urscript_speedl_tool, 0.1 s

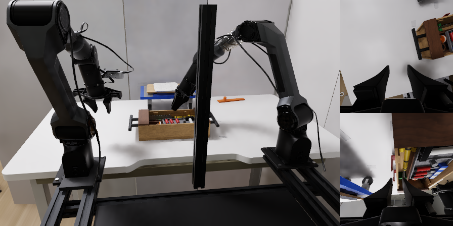R 21 395 968, -49 87 -5, 8 -1 -100, 24. L -239 345 821, 4 94 34, 99 1 -14, 43. Camera 475, 0 40 92, 100 0 0

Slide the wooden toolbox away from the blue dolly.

speedl(in_tool([-0.001, 0.000, 0.034, 0.00, 0.00, 0.00]), a=5) # right
rq_move(192) # right
speedl(in_tool([0.000, 0.000, 0.000, 0.00, 0.00, 0.00]), a=5) # left
rq_move(142) # left
